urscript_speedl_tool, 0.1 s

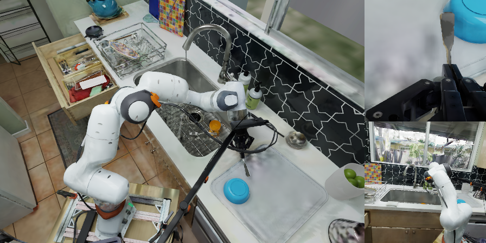R 282 937 474, 14 65 -75, -98 1 -17, 5. Camera 1238, 0 81 58, 100 0 0

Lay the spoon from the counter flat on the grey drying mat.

speedl(in_tool([0.066, -0.059, 0.088, -0.02, 0.03, 0.05]), a=5)
rq_move(255)
